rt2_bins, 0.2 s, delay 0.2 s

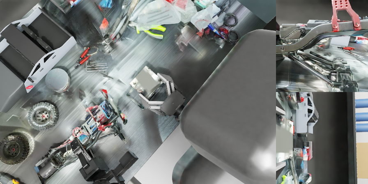R 235 -49 99, 100 2 0, 2 -100 -1, 82. L 273 242 56, 95 -16 -28, -30 -13 -94, 35. Camera 138 107 898, 13 -14 -98, -74 -67 0

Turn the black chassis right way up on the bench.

0 128 128 128 128 127 127 159 127 128 123 126 127 128 255
